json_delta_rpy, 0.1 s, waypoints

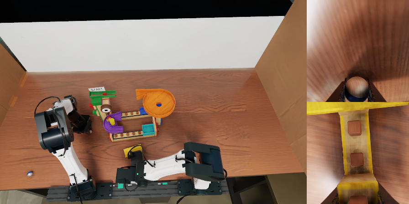R 88 31 35, 41 11 -90, 27 -96 0, 31. L 311 305 19, -7 -24 -97, 97 -24 -1, 23. Camera -150 -30 964, 56 -2 -83, -4 -100 0

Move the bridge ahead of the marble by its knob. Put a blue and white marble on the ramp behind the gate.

{"right": {"position": {"x": -0.3, "y": -0.2, "z": 0.2}, "rotation": {"roll": -0.2, "pitch": 0.0, "yaw": -0.2}, "grip": 0.00}, "left": {"position": {"x": 4.5, "y": 9.3, "z": 35.2}, "rotation": {"roll": 0.7, "pitch": -0.8, "yaw": -0.4}, "grip": 0.16}}
